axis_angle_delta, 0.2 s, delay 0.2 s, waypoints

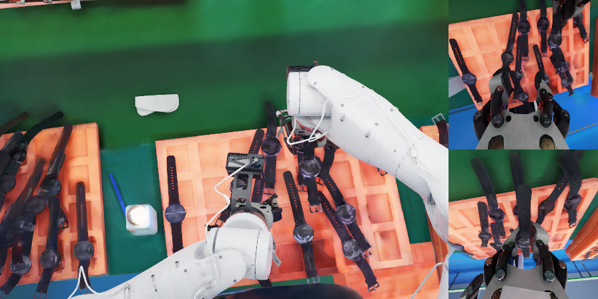R 494 -177 103, -3 -8 -100, -11 -99 9, 18. L 360 -49 157, 47 -23 -85, -19 -97 16, 46. Camera 191 37 1280, 24 -2 -97, -10 -99 0

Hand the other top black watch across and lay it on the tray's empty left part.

right position: 1.3 5.2 0.9; rotation: -0.36 -0.02 -0.93 6.5; gripper: 0.0
left position: 0.0 0.0 0.0; rotation: 0.70 0.44 0.57 0.5; gripper: 4.5
